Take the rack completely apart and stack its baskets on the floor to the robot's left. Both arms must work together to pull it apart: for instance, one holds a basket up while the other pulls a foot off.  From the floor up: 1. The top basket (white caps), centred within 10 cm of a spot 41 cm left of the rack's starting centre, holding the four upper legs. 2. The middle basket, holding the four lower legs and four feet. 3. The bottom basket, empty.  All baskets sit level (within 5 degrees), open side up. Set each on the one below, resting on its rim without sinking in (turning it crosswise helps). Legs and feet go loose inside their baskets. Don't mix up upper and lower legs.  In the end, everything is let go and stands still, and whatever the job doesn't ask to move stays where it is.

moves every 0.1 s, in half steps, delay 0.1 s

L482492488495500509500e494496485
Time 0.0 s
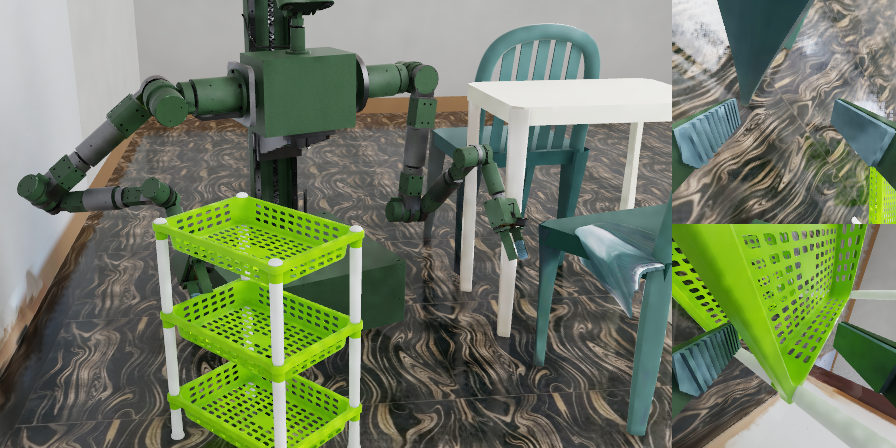C520 R424696657537562431532422447086e316657725 L619696722528584453451471418086e558690800

L430462457485502533500e482488445
L375426432476508553500e469474406
L348394424470516559500e462462390
L362392441474518552500e464460403
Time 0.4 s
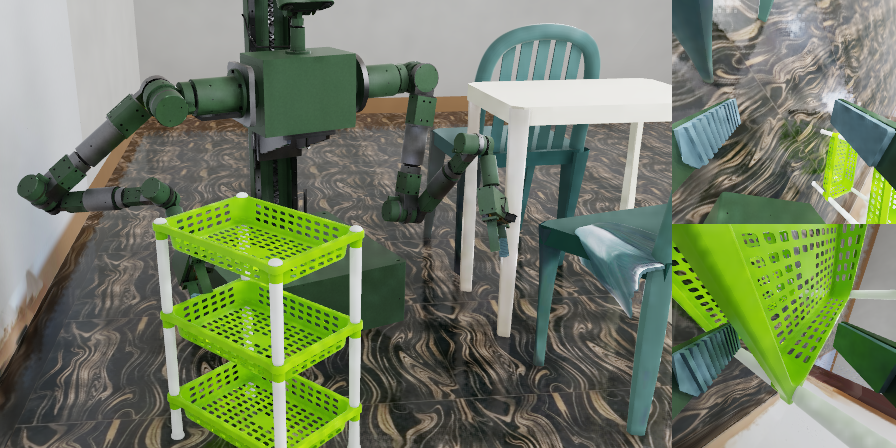C520 R424696657537562431532422447086e316657725 L596683711497580440461444427085e554687789

L407422465483514532500e476470435
L462464486492508511500e490486472
L493490496
L498494499
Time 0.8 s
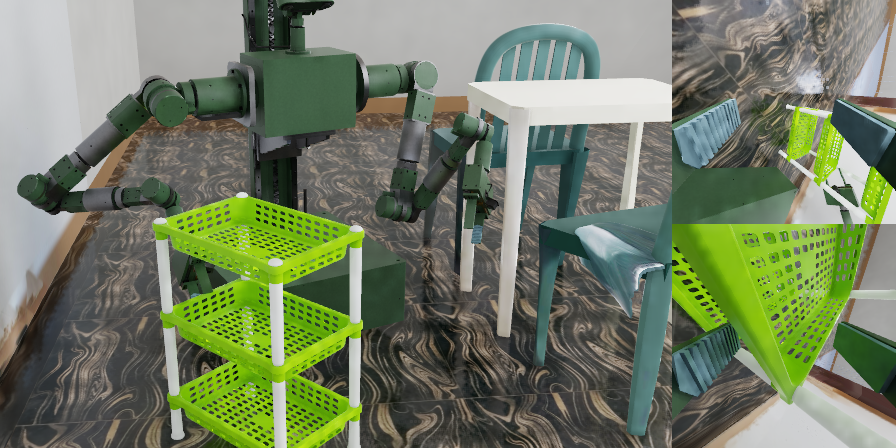C520 R424696657537562431532422447086e316657725 L585674706482574435466433434085e549682778

L498494499
L498496499
L498496499
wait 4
L496496491498502499500e502498496
L485482460494512494500e508494486
L469462419485524490500e516486470
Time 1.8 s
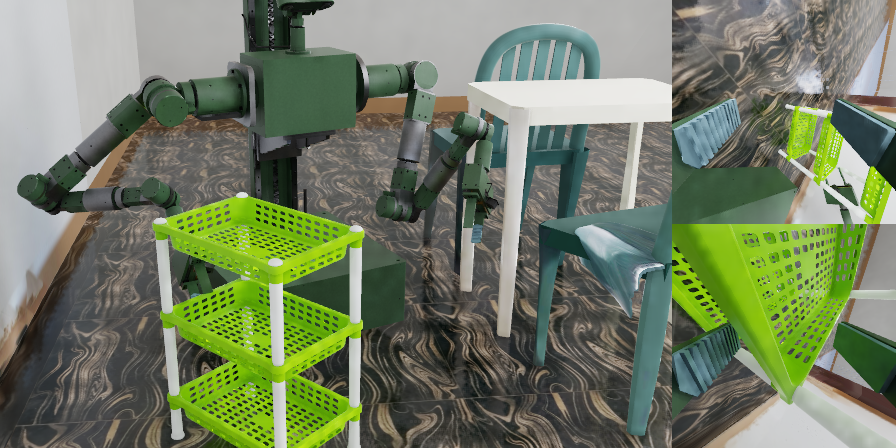C520 R424696657537562431532422447086e316657725 L583672703480573434462433437085e551681776

L448442385475536487500e523478458
L426428364471544482500e529470447
L400414350468550480500e534460437
L375402345464556478500e536450429
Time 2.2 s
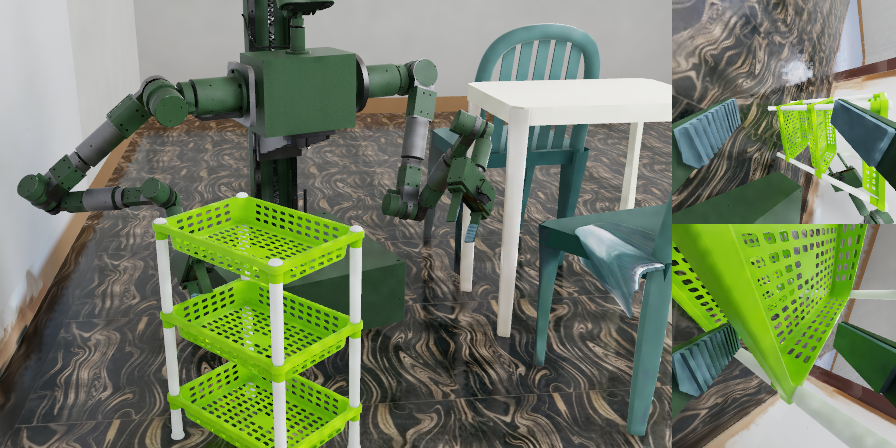C520 R424696657537562431532422447086e316657725 L567657674466561429437429468085e556675766

L354404354465556476500e537442427
L335406365463556475500e539432423
L330418382466554475500e537426427
L329434400469552474500e536416426
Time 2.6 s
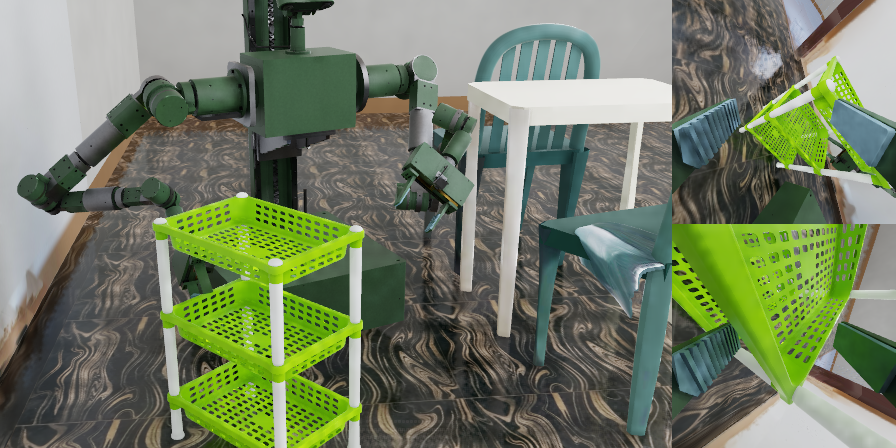C520 R424696657537562431532422447086e316657725 L533638645446550432422440517085e564661751

L339454415470546475500e533414431
L361472425474538477500e528412440
L388490434477530476500e522412446
L419504435478522477500e520414454
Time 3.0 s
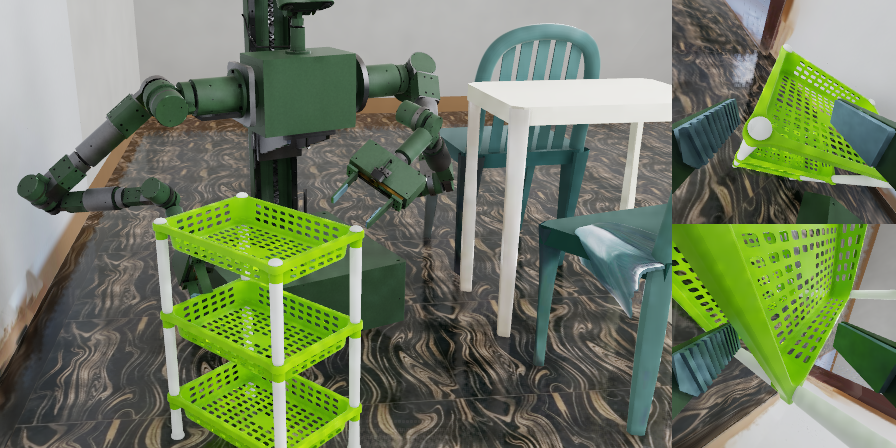C520 R424696657537562431532422447086e316657725 L502632628436549440423462551085e570643737

L442512439480516478500e518416459
L471514441484510480500e513424468
L487510448484506482500e507432474
L501508453488502484500e506444481
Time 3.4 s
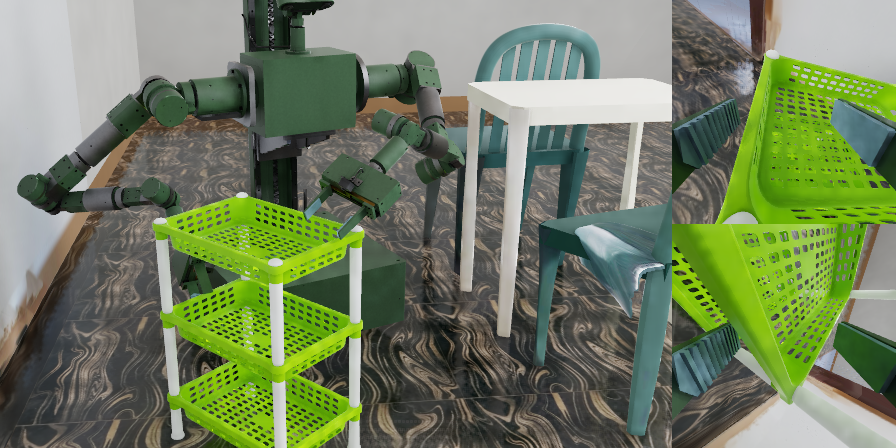C520 R424696657537562431532422447086e316657725 L494635615438550440424481562085e573628730

L507504465491502488500e503458486
L509502480494500494500e504478493
L502500492e501492498
hold
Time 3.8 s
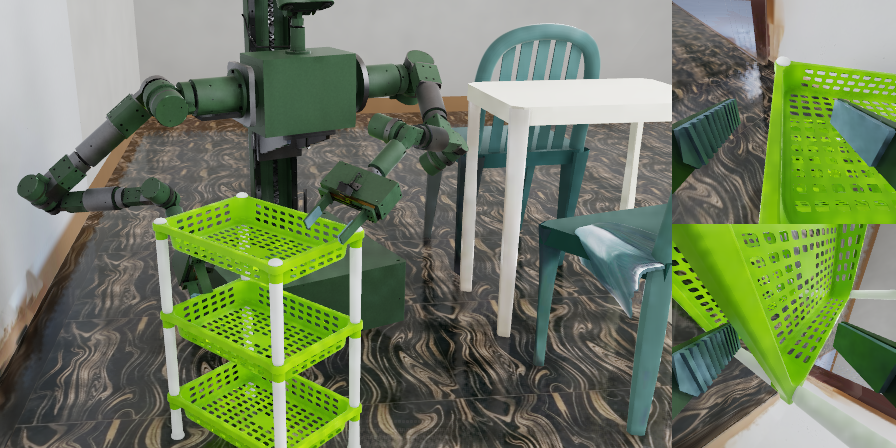C520 R424696657537562431532422447086e316657725 L494636611441551438424488563085e573622728

hold
hold
hold
L500510500500500500480
L501522498500500500480
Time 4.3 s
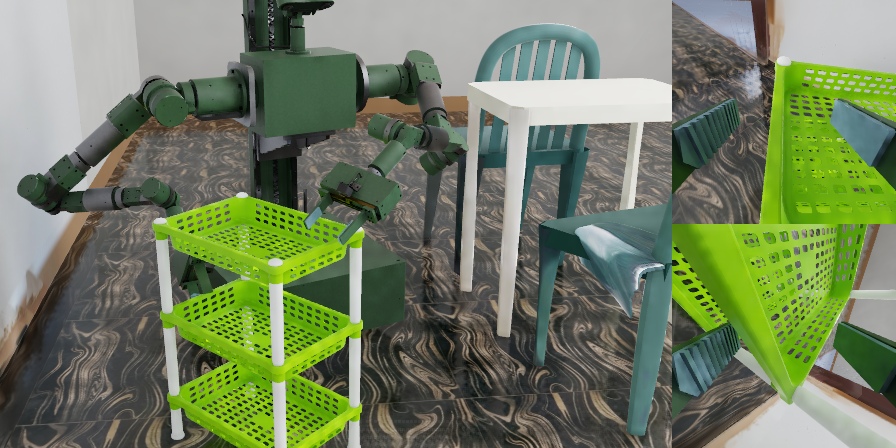C520 R424696657537562431532422447086e316657725 L494636610440550437424488563073e573622728

L501530498501502498492
L501530498e484524505
L501528498e483528507
L498530499
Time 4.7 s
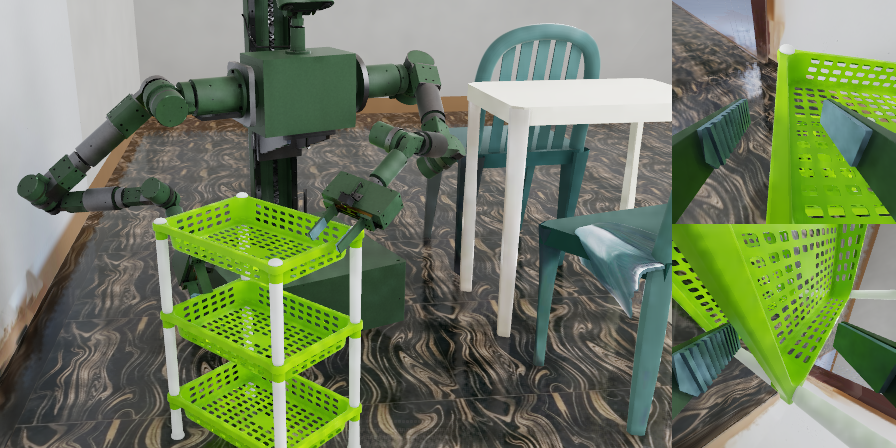C520 R424696657537562431532422447086e316657725 L495643610440551438424489564066e572625729

L499530497
L499524497
L500512500500500500460
L500502500500500500460
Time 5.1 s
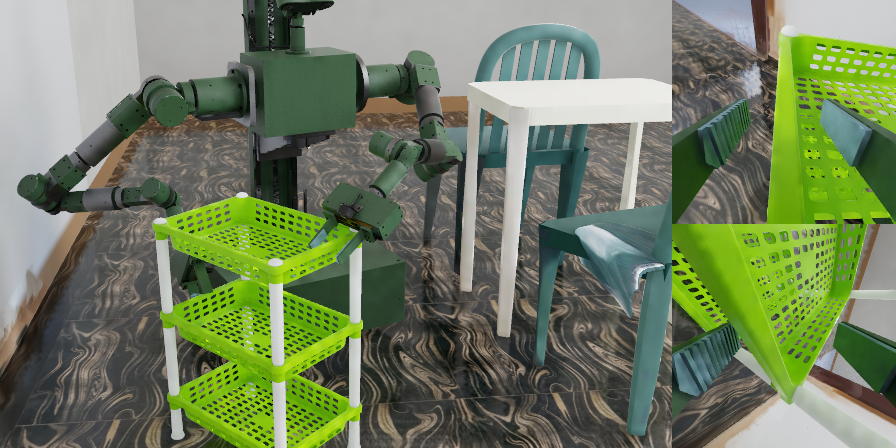C520 R424696657537562431532422447086e316657725 L495647610441552438424488564050e570628729

L500502500500500500460
L500500500500500500468
L500500500500500500481
L500500500500500500481
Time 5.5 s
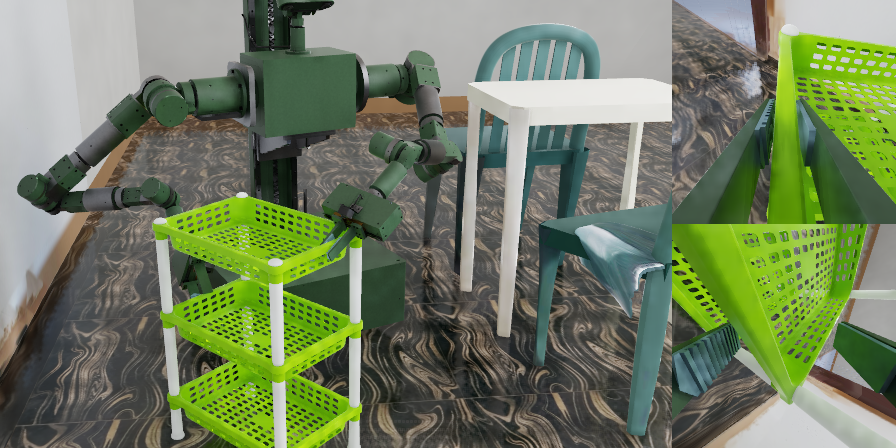C520 R424696657537562431532422447086e316657725 L495647610441551438424488564019e570628729

L500502500500500500481
L500484500
L500468500
L500448500
L500432500
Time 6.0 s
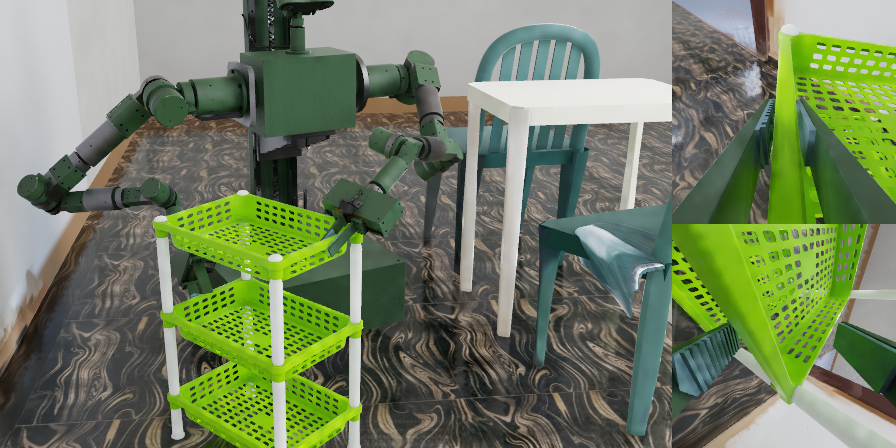C520 R424696657537562431532422447086e316657725 L495642610441552438424490564019e571624728

L498422499
L498414499
L500450500
L500486500
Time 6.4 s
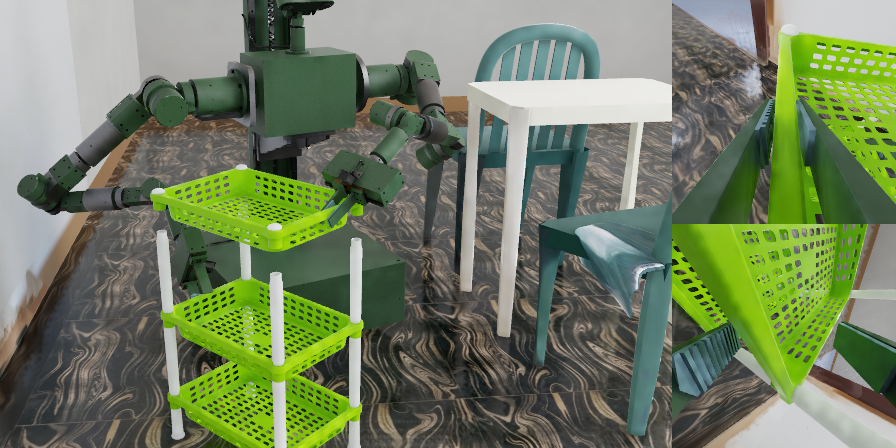C520 R424696657537562431532422447086e316657725 L495626610441551438424490564019e571618726

hold
hold
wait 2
L502498496500498504490e501510503
L517496489497492519490e503536511
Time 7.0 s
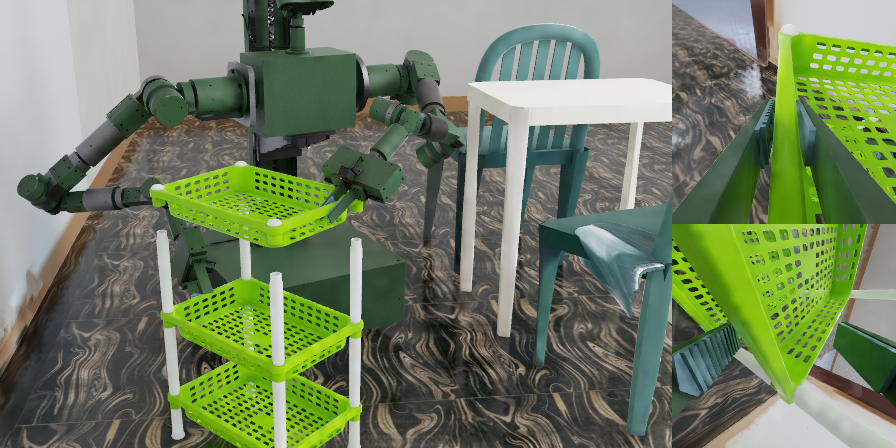C520 R424696657537562431532422447086e316657725 L496627609441551438424489564019e571620727

L545494479495486534490e505574523
L582500471493476546490e502602538
L632516467493464555490e502626556
L684542472493456555490e496634571
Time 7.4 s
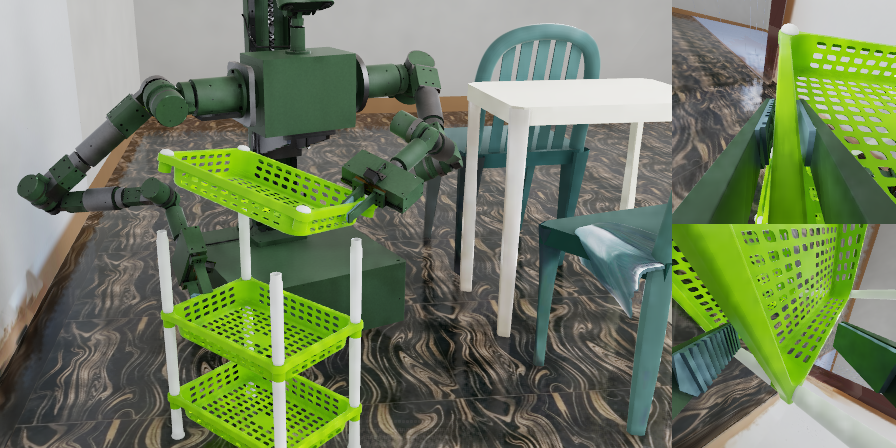C520 R424696657537562431532422447086e316657725 L508625604439531427421470554019e571634733

L737572488493446555490e489638587
L766606517495438547490e482632600
L779634552500436538490e476620607
L767654583503438529490e472602606
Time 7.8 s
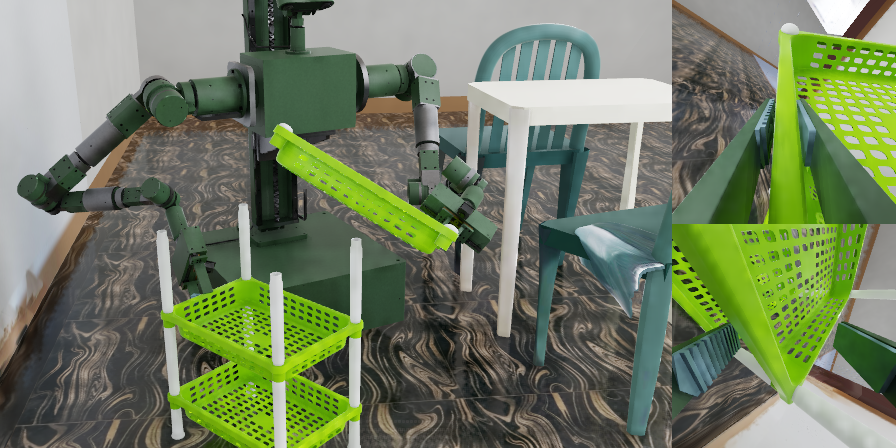C520 R424696657537562431532422447086e316657725 L568646606473506404422439518019e568663754

L726642600503446520490e471580596
L673616596504458514490e477556576
L600570563503476506490e485530544
L532528524502492501490e493510517
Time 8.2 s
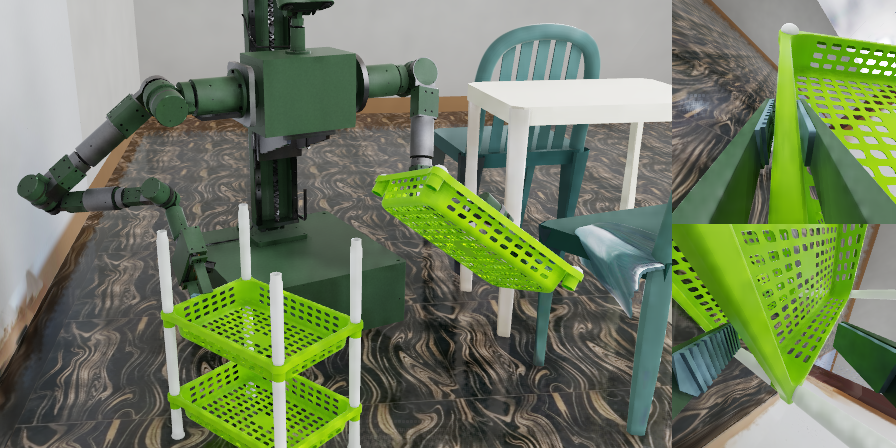C520 R424696657537562431532422447086e316657725 L606669625504507400428432492019e564677769

L504504505
hold
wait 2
L500520509503498499490e493506508
L503574536509496491490e485522535
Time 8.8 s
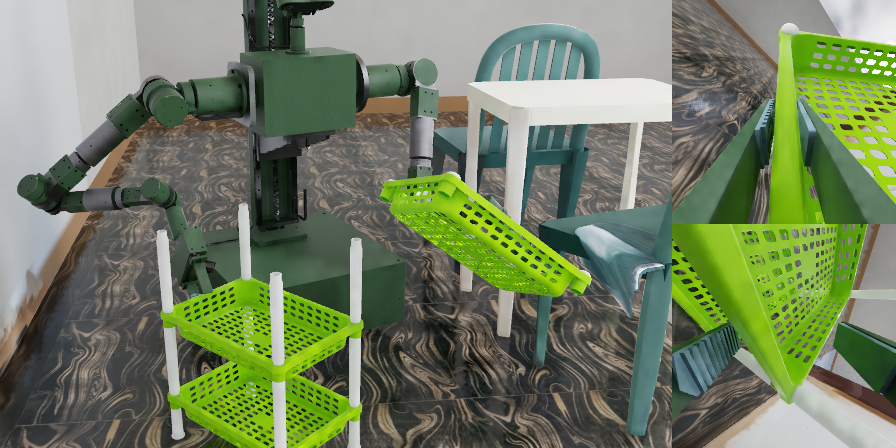C520 R424696657537562431532422447086e316657725 L607670626506507400428432491019e562680774

L507640575516496484490e480540571
L504694614523494478490e469550606
L499730652530494473490e460552633
L488746689536496467490e453546654
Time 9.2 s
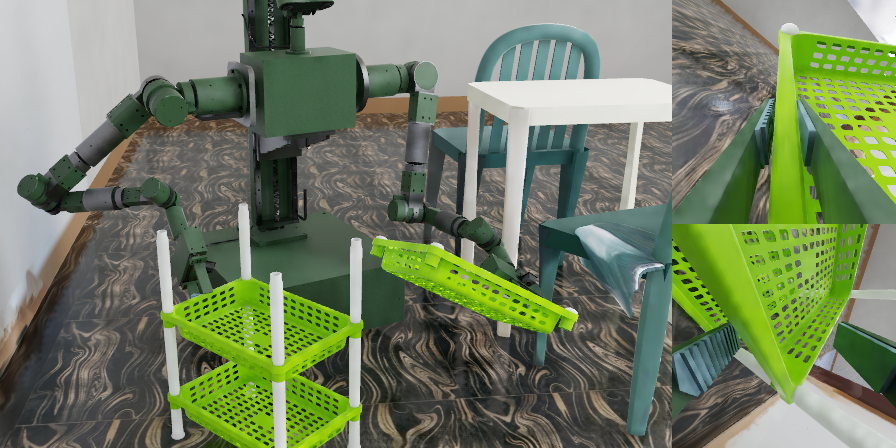C520 R424696657537562431532422447086e316657725 L607708649511522403417448479019e556687793

L477738713538498468490e447534665
L465720724540502469490e447518665
L463682719539504471490e452502651
L461644697533506477490e459492630
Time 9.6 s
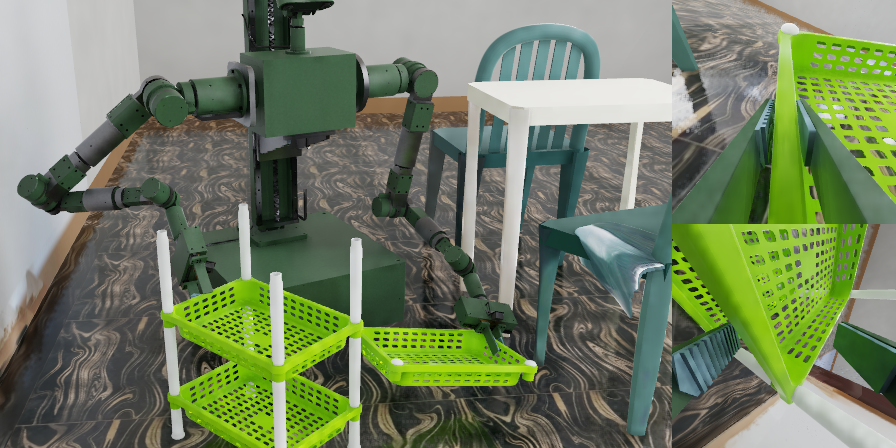C520 R424696657537562431532422447086e316657725 L602753695519544412408478469019e547692823

L466604659526508482490e468486601
L478558595515504490490e482490558
L493520535e493496521
L499504506
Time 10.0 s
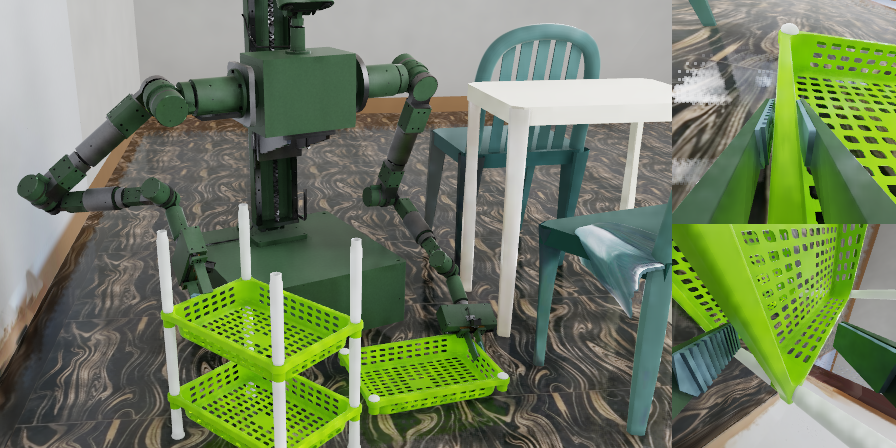C520 R424696657537562431532422447086e316657725 L597767717520553418405490470019e542690839

hold
hold
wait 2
L500500500500500500527
L500500500500500500527
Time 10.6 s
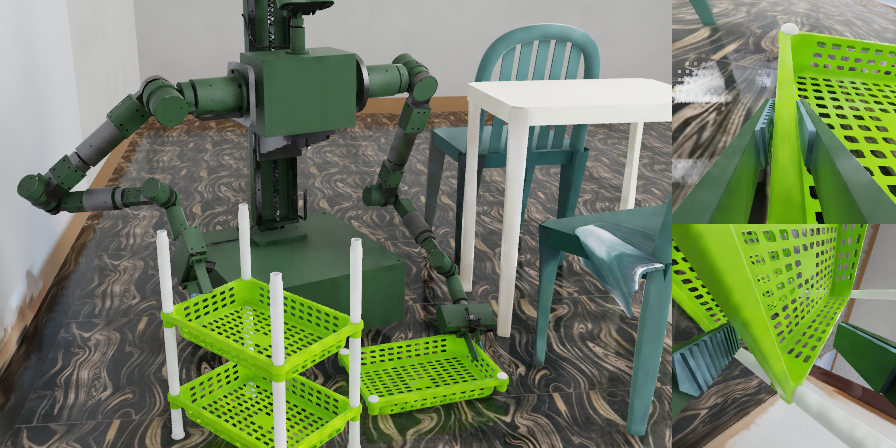C520 R424696657537562431532422447086e316657725 L597767717521553417405489470027e542690839

L500500500500502500518
hold
hold
hold
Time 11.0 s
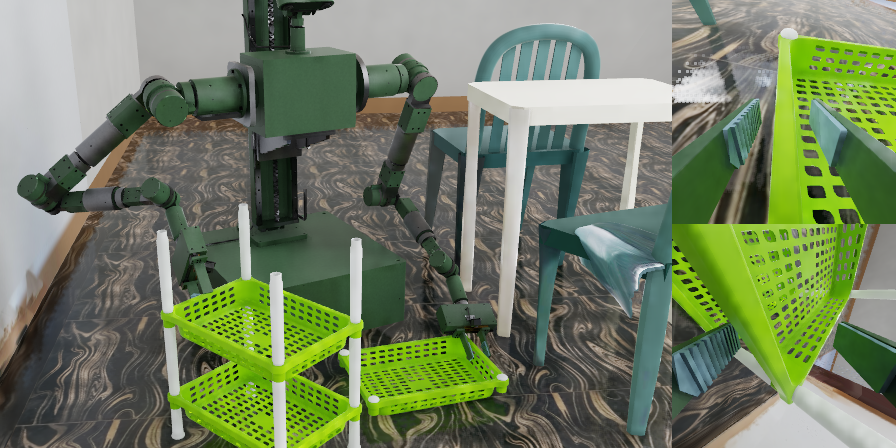C520 R424696657537562431532422447086e316657725 L597767717520552417405489470045e541690840

L502476501500500500520
L504452502500500500520
L506446501500500500506
L506446501
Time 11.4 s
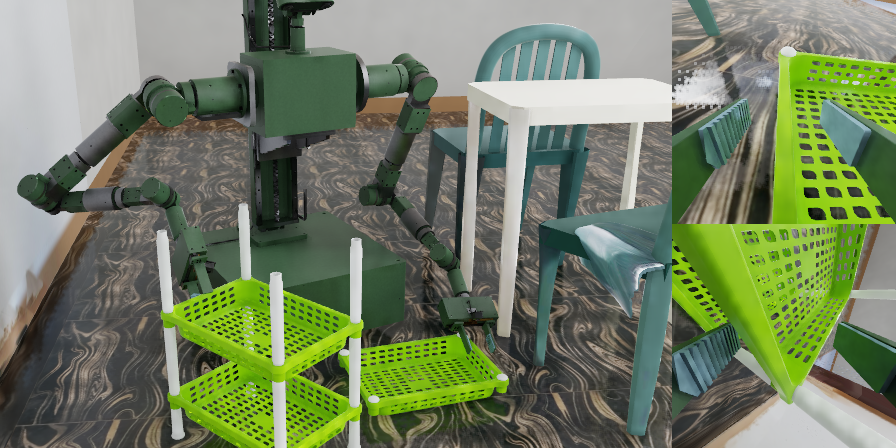C520 R424696657537562431532422447086e316657725 L598758716520552417405489470065e537689839

L502470501
L500494500
hold
hold
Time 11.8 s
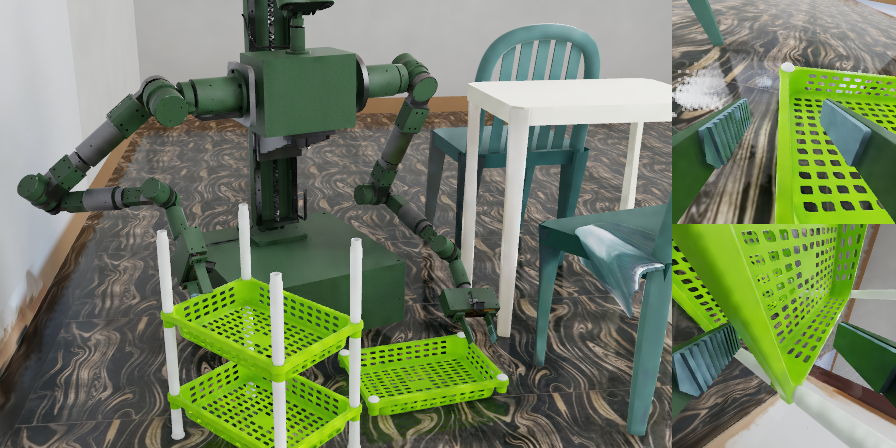C520 R424696657537562431532422447086e315655726 L599754716520552417405489470065e534689839

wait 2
R484472530
R467444561
R452436556504504500500
R442432539507506499500
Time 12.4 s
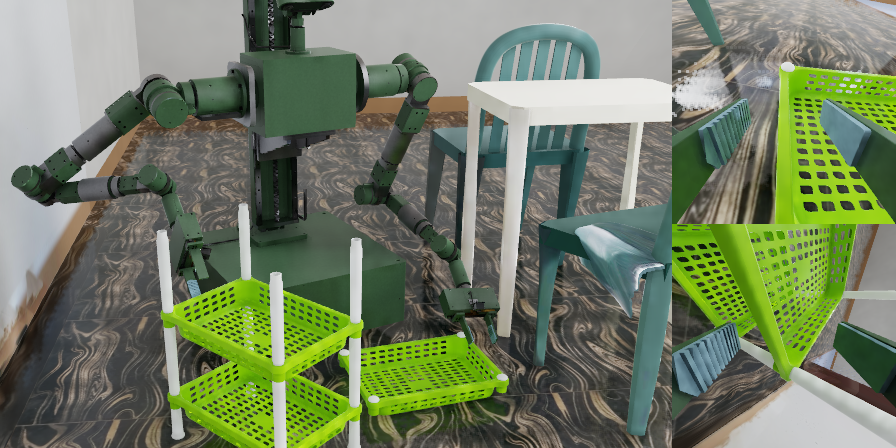C520 R418687666536563431531422445086e309647727 L599754716520552417405489470065e534689839

R433432507511512497500
R426436480515514497500e461418554
R424436468517516498480
R417440469522522494480
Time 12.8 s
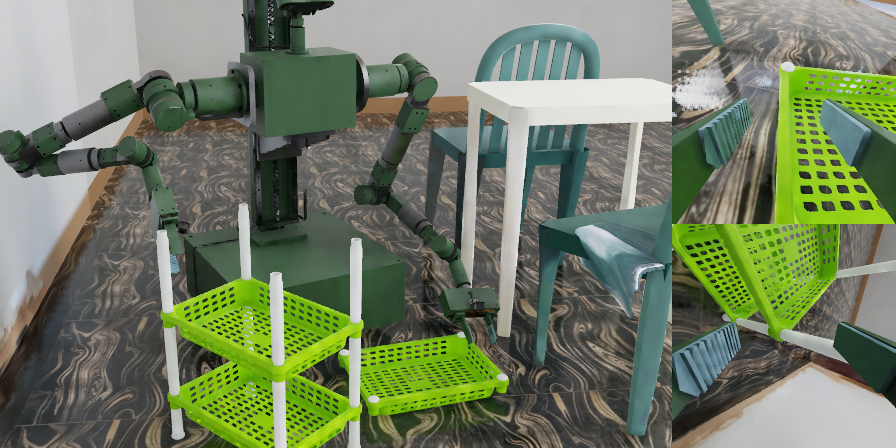C520 R403672663531569435522428434074e300627730 L599754716520552417405489470065e534689839

R424446472523518496493
R428444470520516497500
R428444470521518495500e498470546
R426436464519520494500e503496529
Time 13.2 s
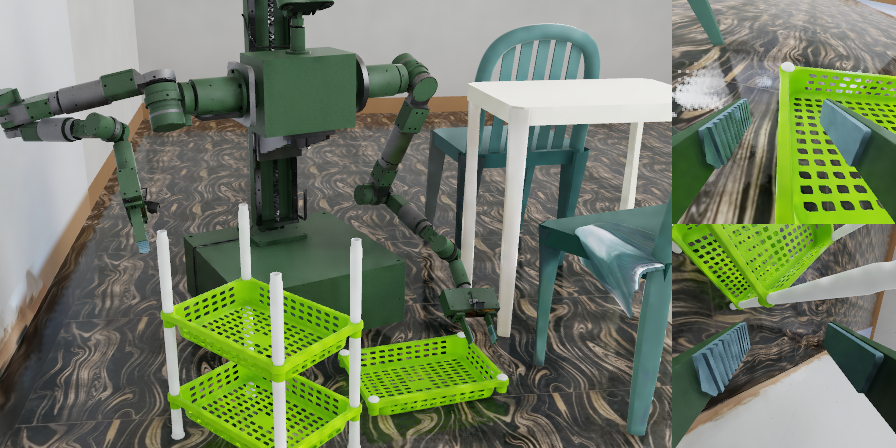C520 R387659656525577442510438422068e295609737 L599754716520552417405489470065e534689839

R424436463517520493500
R427436463517520493500
R428438465519518494500
R428440465518518496500
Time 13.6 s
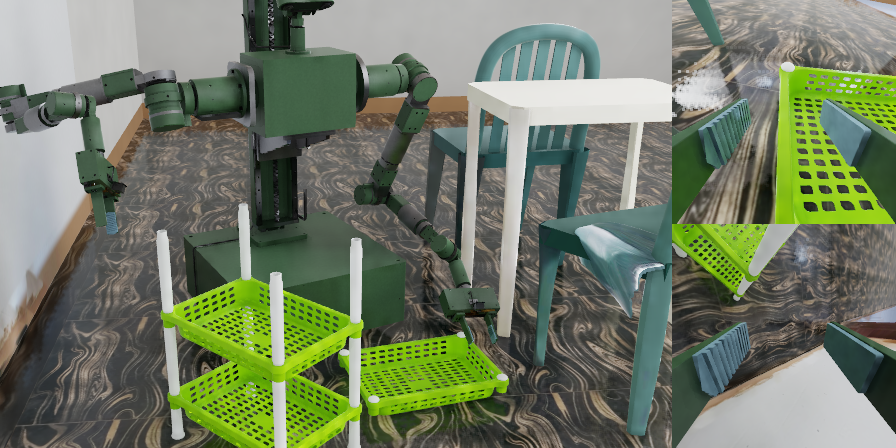C520 R371645648521584449495449414068e295607737 L599754716520552417405489470065e534689839

R429438464516520495500
R429438464519518494500e499490452
R461464479511510497500e500498466
R493488492
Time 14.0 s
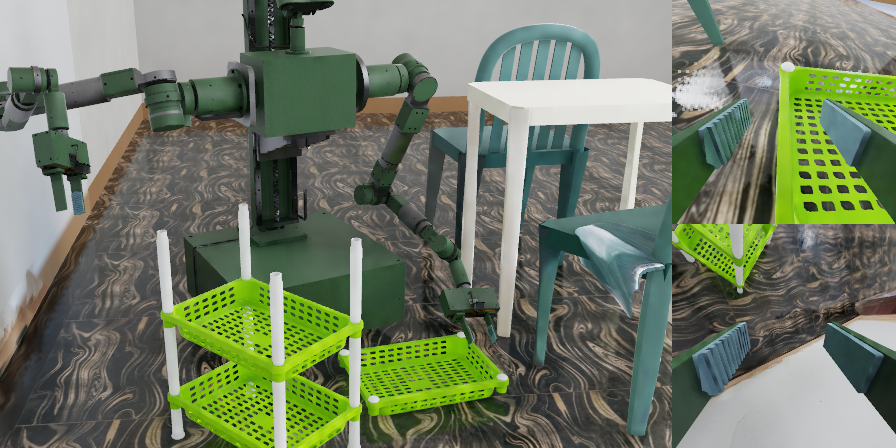C520 R358635642518588457484459410068e295605731 L599754716520552417405489470065e534689839

hold
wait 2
R505500496e501496494
R514502483504502497500e500484475
R527504462507506495500e501468448
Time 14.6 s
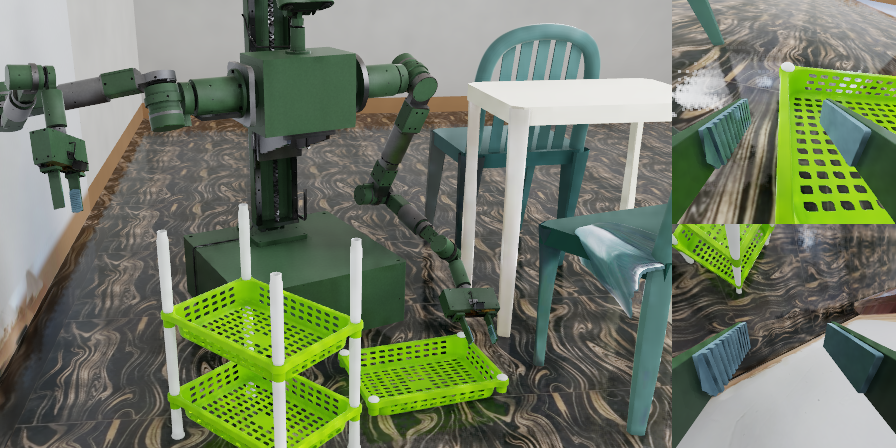C520 R359634640519589457482460410068e295602725 L599754716520552417405489470065e534689839

R543508446511510492500e505454421
R561516433514512492500e515446397
R579528427518512492500e527446378
R596542425520514493500e543448362
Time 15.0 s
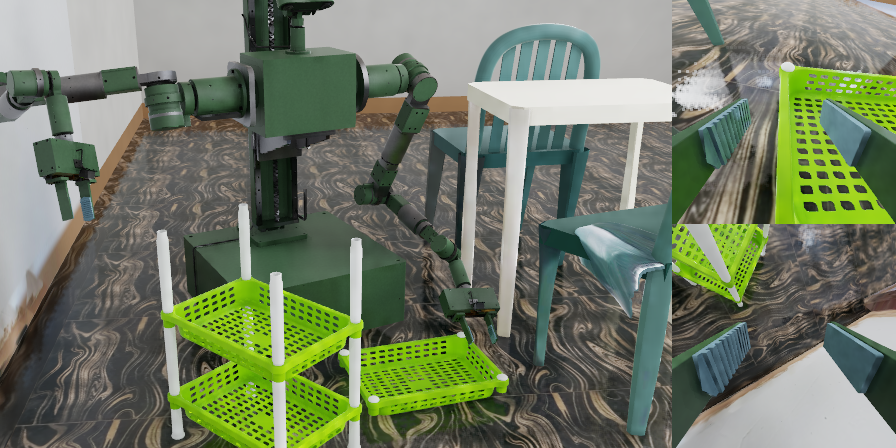C520 R369637629521591463472470409068e297594710 L599754716520552417405489470065e534689839

R613558427522516494500e559454354
R625574434524518493500e577466350
R634590446523520495500e591482354
R639604462524520497500e605498361
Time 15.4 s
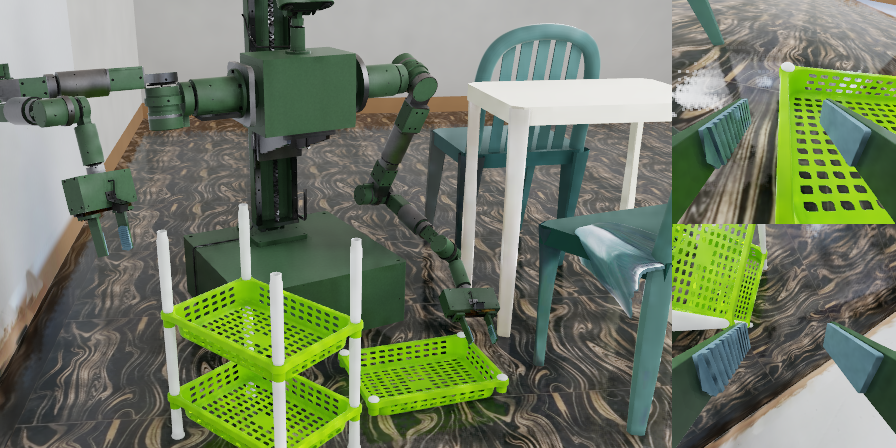C520 R397652612522595477454489412068e313586677 L599754716520552417405489470065e534689839

R641612479524518497500e612512374
R635614494522518498500e613524393
R623610508521516500500e609532413
R610600516518514501500e600536429
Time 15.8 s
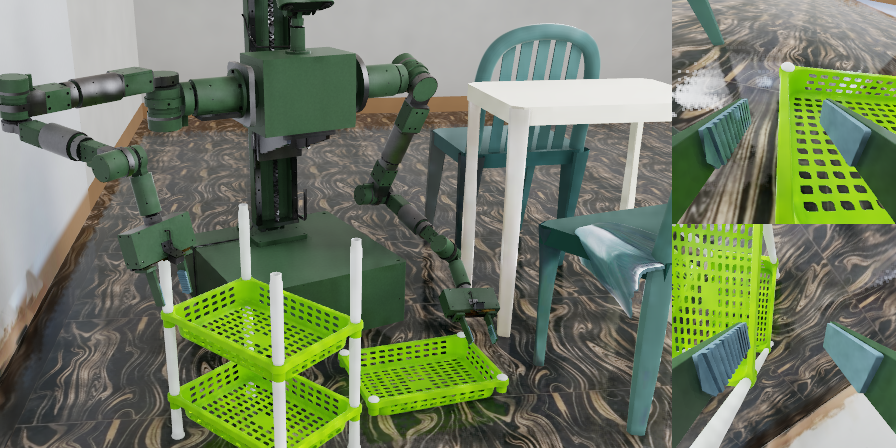C520 R425676609521597490442505419068e335589654 L599754716520552417405489470065e534689839

R591584522513512500500e584534450
R567562523510508499500e561526467
R538538514507504499500e535516482
R515512506e515506492
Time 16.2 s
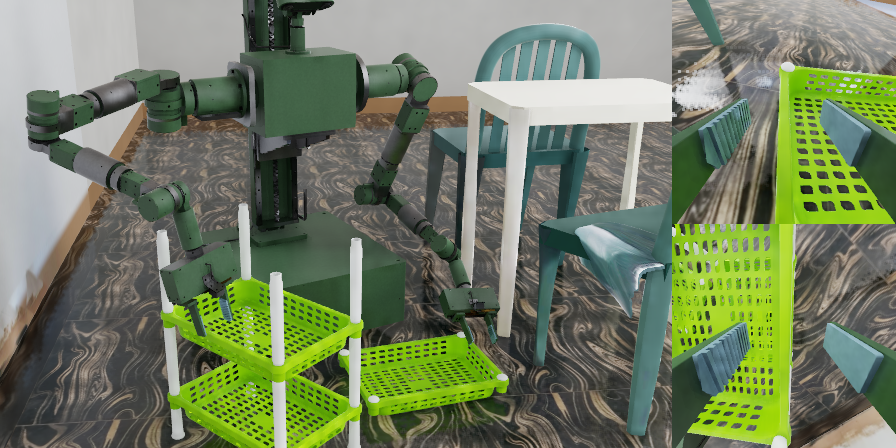C520 R439690613521598497437511424068e349594645 L599754716520552417405489470065e534689839

R504502502
hold
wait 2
R500512500
R497524501
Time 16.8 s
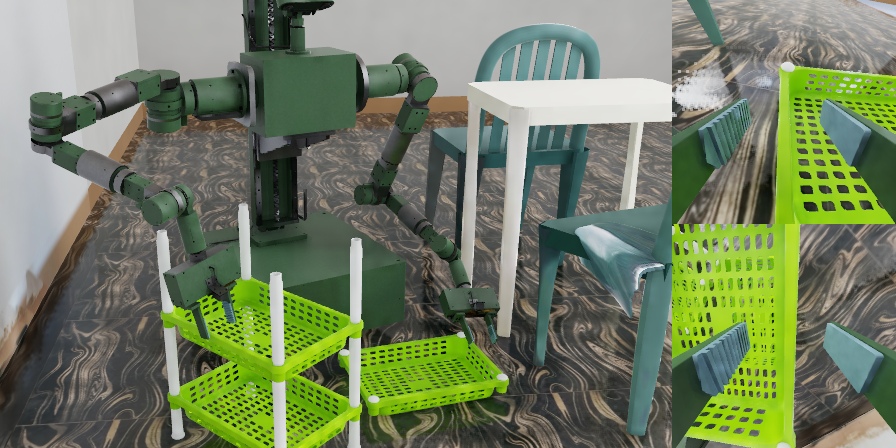C520 R439691613521598497436512424068e350596644 L599754716520552417405489470065e534689839

R497530501
R497528501499502502500
R497528501
R499528502
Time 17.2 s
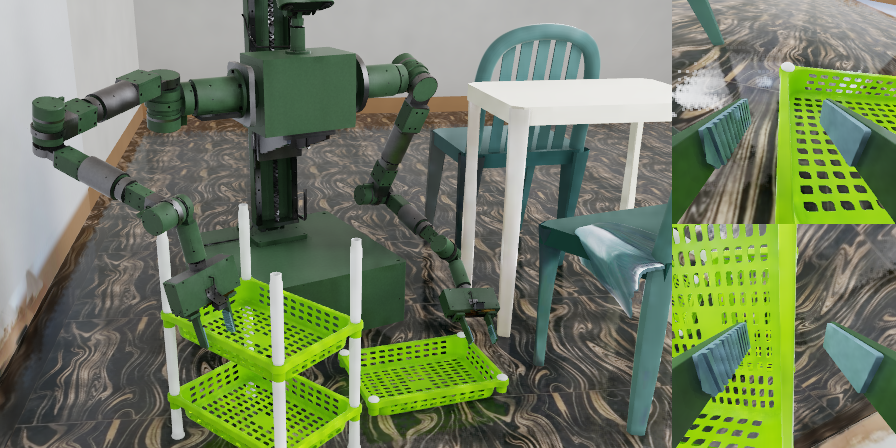C520 R439697613520598497435511424068e351598644 L599754716520552417405489470065e534689839

R499528502
R498524499
R498512499498500499460
R500502500498500499460
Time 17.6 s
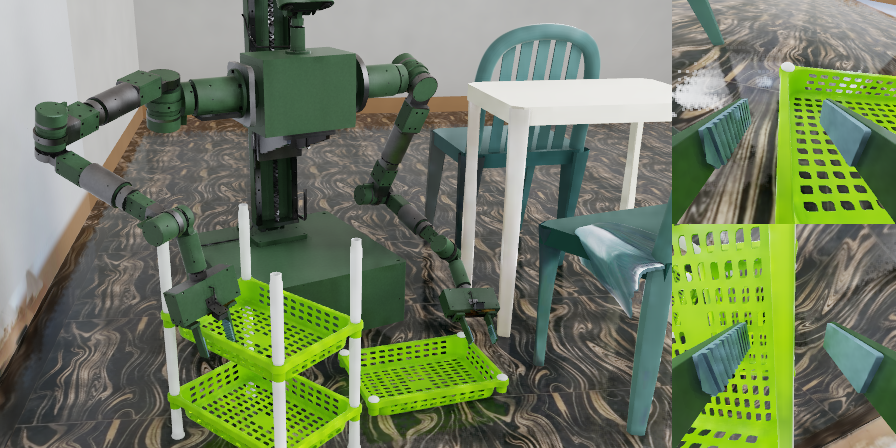C520 R439702613520598496435511425060e352600644 L599754716520552417405489470065e534689839

R500500500500500500460
R500500500500500500467
R500500500500500500480
R500500500500500500484
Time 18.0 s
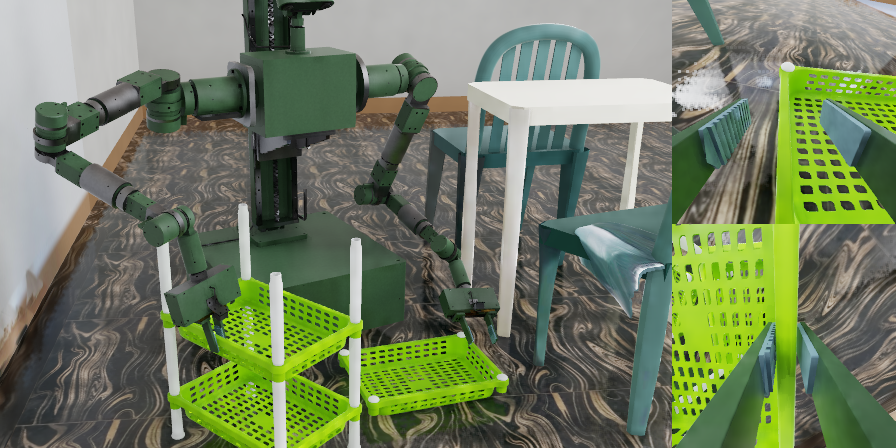C520 R439702613521598496436511424017e352599644 L599754716520552417405489470065e534689839

R500500500500500500484
R500500500500500500484
R500484500
R500468500
R500450500
R501434498
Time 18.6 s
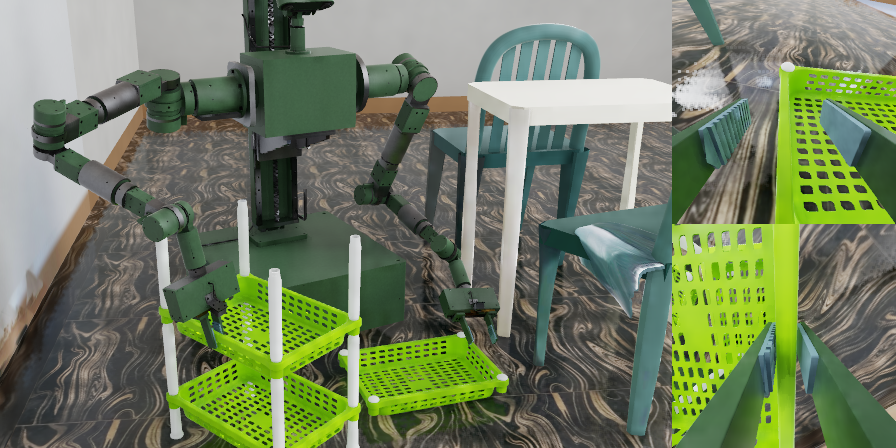C520 R438696613520598496436510424017e350597645 L599754716520552417405489470065e534689839

R500422500
R500416500
R501452498
R501488498
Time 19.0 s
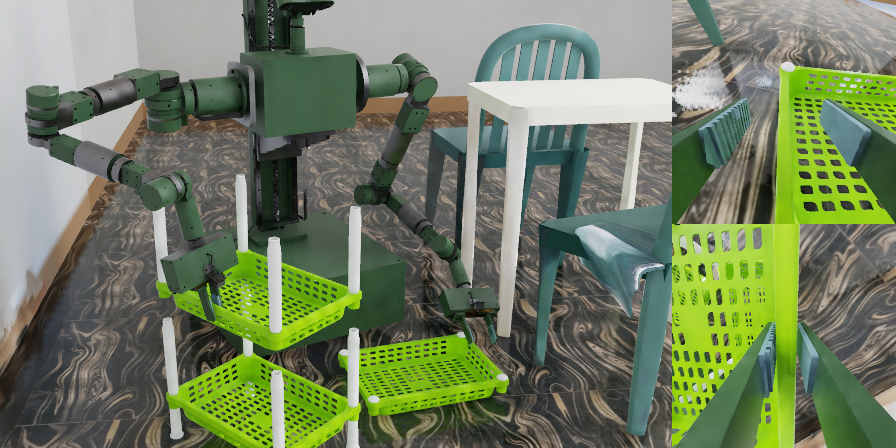C520 R439681613521598496436510424017e348592645 L599754716520552417405489470065e534689839

hold
hold
hold
hold
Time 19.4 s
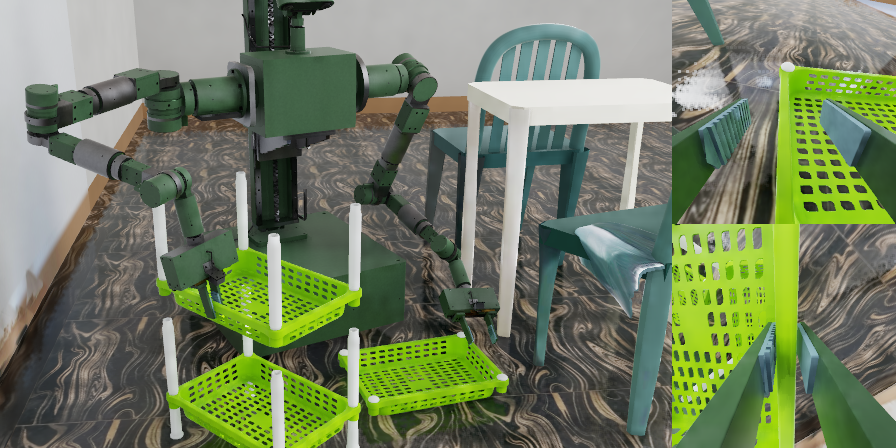C520 R438682613520598496436510424017e351591644 L599754716520552417405489470065e534689839

R524494486496500498490e518500492
R585476453489500494490e563500473
R655450425482502488490e612496456
R702428421479504484490e647492455
R714420441479502484490e658488465
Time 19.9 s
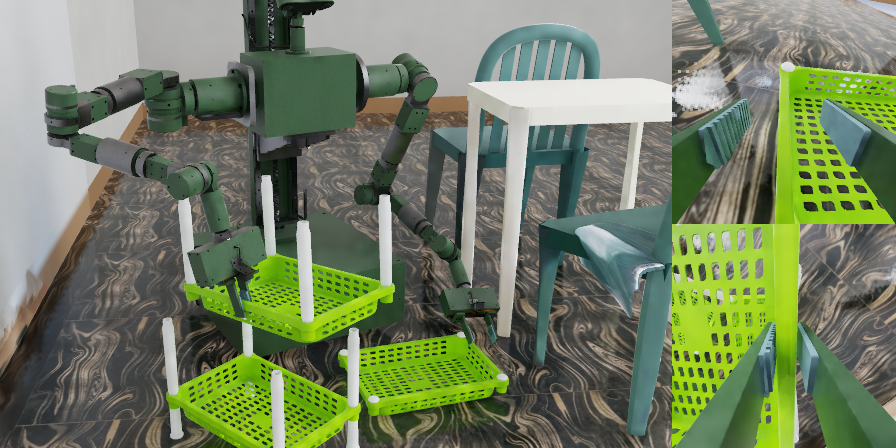C520 R466672599527595484434506425017e368590639 L599754716520552417405489470065e534689839

R686428464484502484490e638486481
R622452489490500490490e588490493
R553480499496500495490e538496498
R509498500
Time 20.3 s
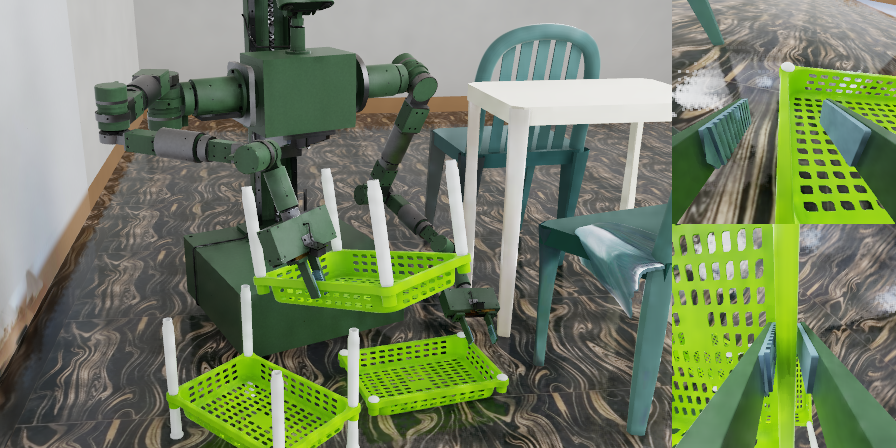C520 R494662595534591476435505424017e389588635 L599754716520552417405489470065e534689839

hold
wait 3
L468464487494510499494
L439428474488522498494
L431420472488526498500
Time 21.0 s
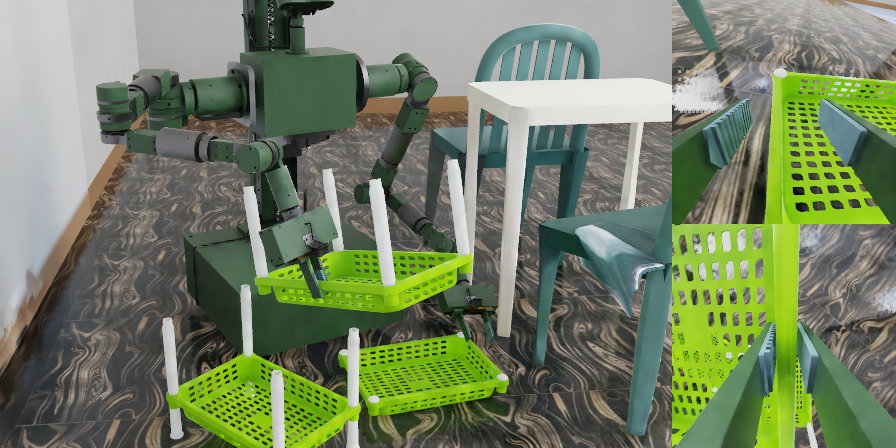C520 R494662595534591476435505425017e389588635 L594749714516549414404489475061e535689841

L431420472486528497500
L430420473486528497500
L432422474489526496500
L431420472489526496500
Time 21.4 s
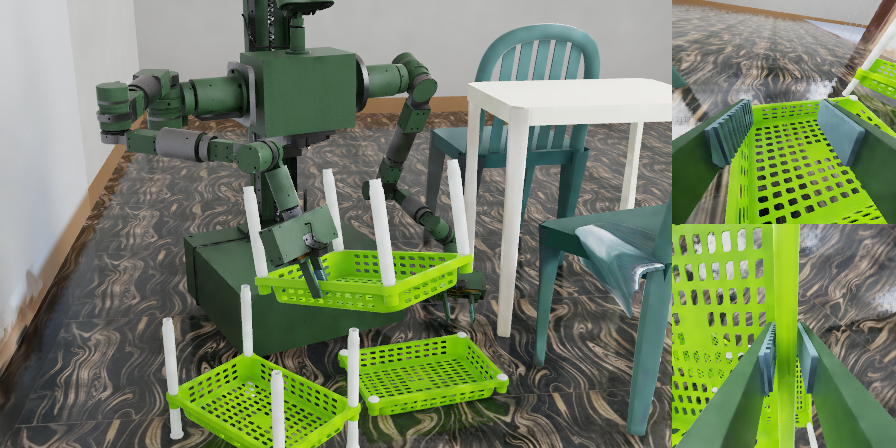C520 R494662595534591476435505425017e389588635 L577729707497539408401490499060e544688848

L433422473486526497500
L431418472486528497500
L430418473486528497500
L433420473486526497500
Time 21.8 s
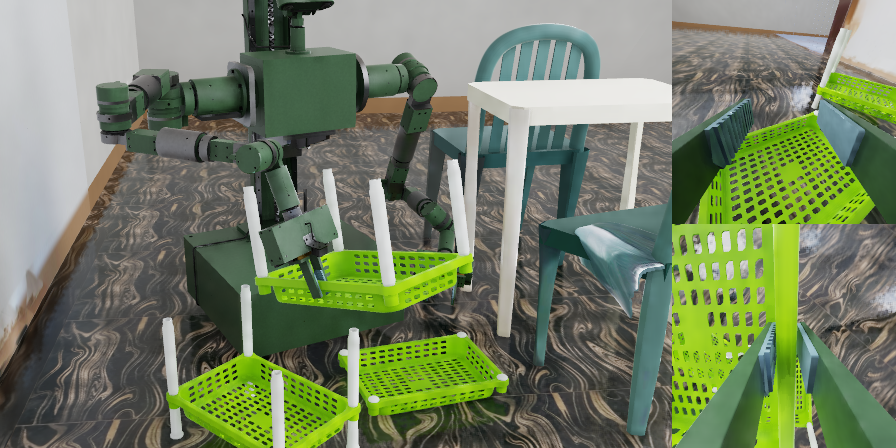C520 R494662595534591476435505425017e389588635 L562712701478530407402493520060e552689848

L433420473488526498500
L434418471486526497500
L432418470487526495500
L431420472487526495500
